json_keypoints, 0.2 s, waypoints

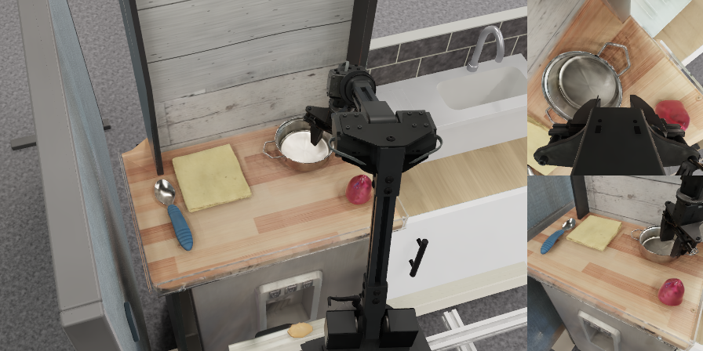R 336 -78 56, 8 7 -99, -72 -68 -11, 32. Camera -283 225 897, 56 -18 -81, -30 -96 0
{"arm": {"points": [326.5, -86.5, 175.7, 355.0, -60.3, 59.2, 317.7, -95.6, 53.6]}}

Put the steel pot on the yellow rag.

{"arm": {"points": [327.5, -83.3, 167.7, 355.7, -57.0, 51.2, 319.0, -92.1, 45.6]}}
